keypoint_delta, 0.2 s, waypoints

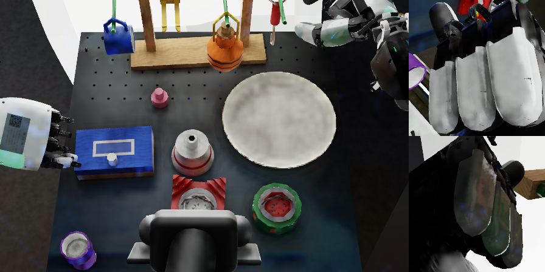R 165 698 619, -93 25 28, -28 4 -96, 46, tips 21 103 77, 25 34 85, 22 75 6, 41 72 -3, 58 70 -12. L -256 747 387, 4 100 -5, 99 -5 -15, 74, tips 24 -120 80, 27 -23 89, 13 -78 8, 31 -76 -3, 47 -74 -14. Camera 859, -1 87 48, 100 1 0

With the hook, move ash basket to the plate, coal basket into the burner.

R495510505499501493502499501t500500500i500499500 L500500500506500499494500501t500500500i500500500
